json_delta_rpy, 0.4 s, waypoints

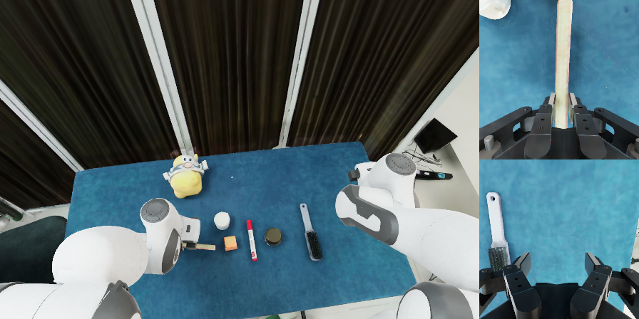R 388 -398 134, 0 0 -100, 6 -100 0, 68. L 343 185 54, -1 -2 -100, -99 12 1, 15. Camera 66 -2 1110, 49 -3 -87, -7 -100 -1

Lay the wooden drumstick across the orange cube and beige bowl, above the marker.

{"right": {"position": {"x": 0.0, "y": 0.1, "z": 0.0}}, "left": {"position": {"x": 0.1, "y": -58.0, "z": 51.6}, "rotation": {"roll": 0.7, "pitch": -0.2, "yaw": 2.4}, "grip": 0.00}}
